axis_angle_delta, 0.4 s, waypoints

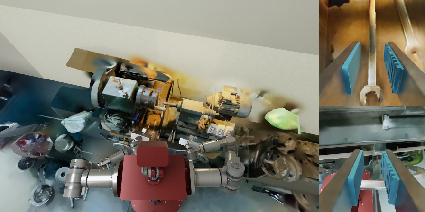R 309 -270 80, 35 -21 -91, -34 -94 9, 20. L 419 85 6, 56 -22 -80, -33 -94 3, 26. Camera -92 -20 1406, 48 -1 -88, -1 -100 0

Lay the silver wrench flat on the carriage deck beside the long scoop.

right position: 0.0 0.1 0.0; rotation: 0.54 -0.81 -0.21 0.1; gripper: 1.9
left position: 0.1 0.0 -0.2; rotation: -0.59 -0.04 0.81 0.5; gripper: 1.0
